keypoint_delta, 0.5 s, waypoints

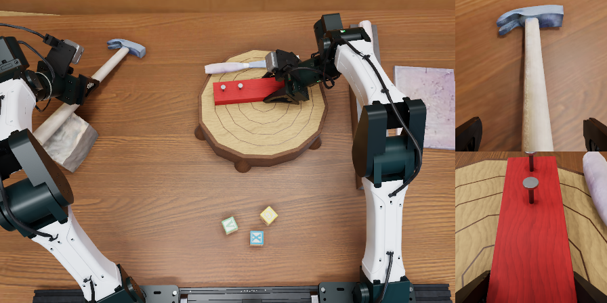R 88 815 445, -82 57 -7, -8 0 100, 50. L -353 799 469, 32 74 59, 88 0 -47, 70. Camera 900, -1 94 33, 100 1 0

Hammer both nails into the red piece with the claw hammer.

R500502500501503520505503480 L521532527473532470478530461
